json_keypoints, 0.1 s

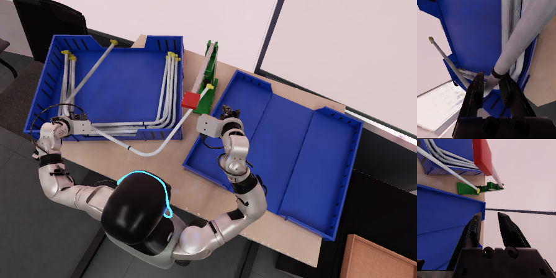R 378 -52 345, 72 49 -49, 54 6 84, 29. L 217 471 126, 64 19 -74, -69 -26 -67, 21. Camera 20 -142 964, 38 14 -92, 43 -90 4
{"right": {"points": [291.5, -110.0, 404.2, 364.8, -53.2, 324.3, 391.0, -50.1, 365.4]}, "left": {"points": [139.5, 448.0, 215.4, 202.3, 465.8, 112.5, 230.9, 476.6, 140.2]}}

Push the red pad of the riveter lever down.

{"right": {"points": [291.2, -109.8, 404.4, 364.4, -53.2, 324.0, 391.2, -50.0, 366.3]}, "left": {"points": [139.7, 446.8, 195.5, 205.9, 473.9, 98.6, 219.7, 479.9, 111.8]}}
